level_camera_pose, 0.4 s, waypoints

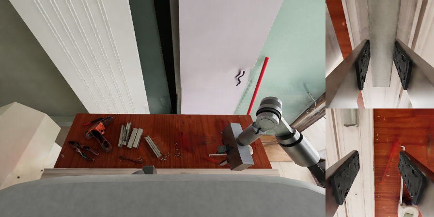R 266 706 256, -15 99 0, 0 0 100, 45. L -34 792 114, 14 99 0, 0 0 100, 25. Base. Head 0 52. Camera 855, 0 79 61, 100 0 0
R567677314485599500500500600045 L492698278514599500500500600025 B500500500 E500500

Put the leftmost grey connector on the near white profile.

R566676314484599500501500600044 L491699278514599500500500600000
